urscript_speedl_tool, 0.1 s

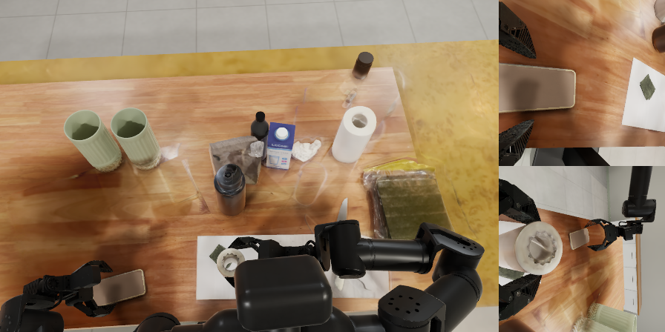R -64 1072 207, -87 50 4, 5 0 100, 74. L -399 1214 164, 48 86 14, 27 1 -96, 94. Camera 1235, 0 90 43, 100 0 0

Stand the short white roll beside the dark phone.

speedl(in_tool([0.000, 0.000, 0.000, 0.00, 0.00, 0.00]), a=5) # right
rq_move(93) # right
speedl(in_tool([0.058, 0.011, 0.045, 0.00, 0.04, 0.01]), a=5) # left
rq_move(0) # left
